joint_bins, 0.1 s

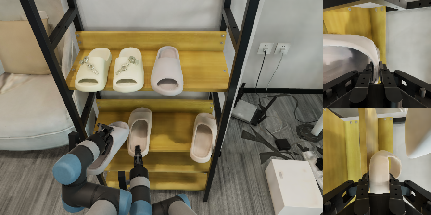R joints -159 -40 91 -223 -103 -86, 737 125 505, 98 15 -14, 15 -2 99, 28. L joints -192 -72 105 -185 -92 -92, 738 226 639, 86 -21 -47, 46 -6 88, 10. Camera 151 -9 1401, 69 3 -72, 4 -100 -1

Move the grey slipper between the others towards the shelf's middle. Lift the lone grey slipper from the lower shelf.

128 128 128 128 128 128 153 128 127 129 127 126 129 0
